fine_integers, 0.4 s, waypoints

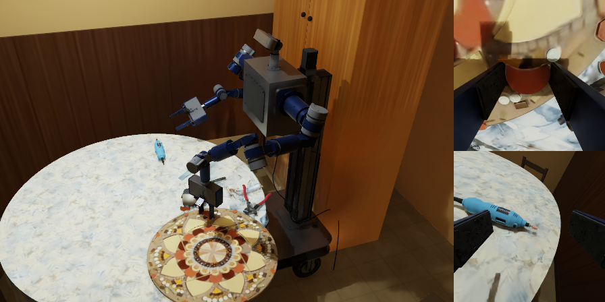R 383 -401 129, 92 -2 -38, 11 -95 30, 86. L 414 255 31, 0 0 -100, 54 -84 0, 49. Camera 789 1534 1275, -29 -77 -56, -94 35 0
38264,-40116,12904,24321,3895,16179,8600,41435,25462,3083,-30113,-8917,-15,4862

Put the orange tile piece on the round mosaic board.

38265,-40315,12804,24322,3895,16178,8600,41365,25483,2533,-30093,-8948,-124,6601
